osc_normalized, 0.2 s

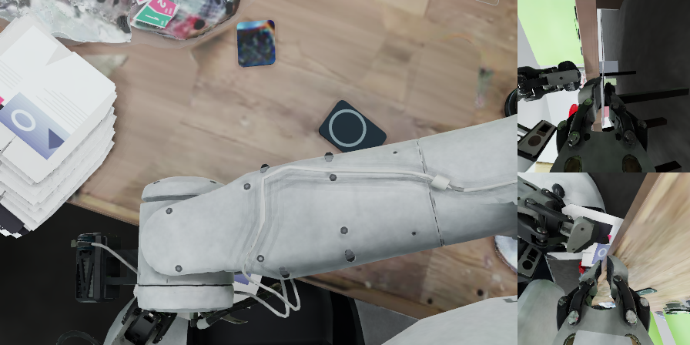R 171 152 16, -1 -10 -99, 100 0 -1, 8. L 146 180 -30, 81 -56 -17, -17 5 -98, 1. Camera 151 208 834, 14 -15 -98, -2 -99 15

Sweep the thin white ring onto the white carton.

[0.025, -0.114, 0.075, 0.008, -0.001, 0.025, 0.27, 0.000, 0.000, 0.000, 0.000, 0.000, 0.000, 1.00]
